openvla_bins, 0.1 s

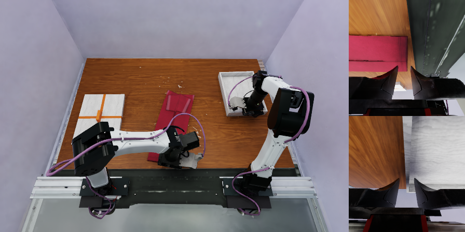R 411 -18 952, -2 51 86, -6 -86 50, 44. L -46 195 814, -1 49 87, -20 85 -48, 36. Camera 844, 2 -49 -87

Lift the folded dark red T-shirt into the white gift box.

128 128 128 128 128 128 131 128 129 130 128 128 128 108
